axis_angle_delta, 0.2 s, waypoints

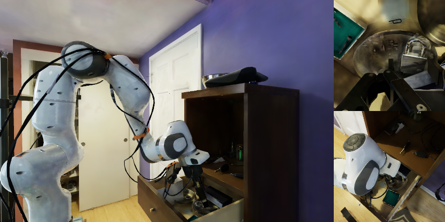R 535 -98 138, 31 -19 -93, 50 87 -1, 52. Camera 100 -621 511, 45 90 -1, 90 -45 0

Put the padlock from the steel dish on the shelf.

position: -0.2 -0.8 -0.9; rotation: 0.96 -0.17 -0.23 0.5; gripper: 5.3
